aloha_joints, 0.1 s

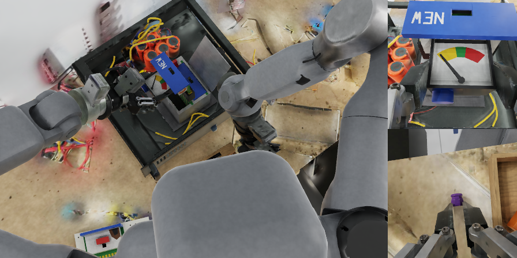R joints -141 -70 61 102 -20 40 -35, 245 -185 12, -38 -19 -91, -44 90 0, 13. L joints 134 35 -73 -115 -78 1 6, 447 47 202, 34 -72 -60, -90 -43 0, 60. Camera 4 45 1293, 28 -5 -96, -19 -98 0
[2.342, 0.608, -1.275, -2.006, -1.353, 0.014, 0.107, 0.68, -2.469, -1.214, 1.056, 1.779, -0.341, 0.693, -0.614, 0.14]

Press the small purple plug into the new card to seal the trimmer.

[2.342, 0.608, -1.275, -2.006, -1.353, 0.014, 0.107, 0.22, -2.465, -1.222, 1.050, 1.780, -0.339, 0.691, -0.606, 0.00]
